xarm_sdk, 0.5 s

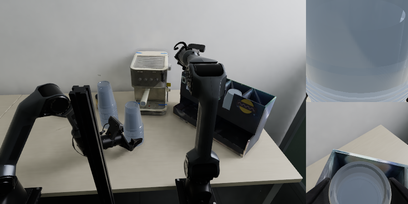R 498 -404 259, 63 -48 -60, -61 -79 0, 64. L 289 -75 40, 58 -75 -32, -79 -62 0, 99. Camera -363 -133 664, 82 -5 -56, -6 -100 0
right.set_servo_cartesian([498.1, -404.5, 258.8, -179.7, -53.0, -37.8])
right.set_gripper_position(545)
left.set_servo_cartesian([289.5, -74.9, 40.0, -179.4, -71.3, -52.5])
left.set_gripper_position(840)

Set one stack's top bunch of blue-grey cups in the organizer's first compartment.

right.set_servo_cartesian([497.7, -403.2, 254.3, -179.8, -52.6, -37.2])
right.set_gripper_position(202)
left.set_servo_cartesian([290.5, -76.9, 41.9, -180.0, -71.9, -52.1])
left.set_gripper_position(850)
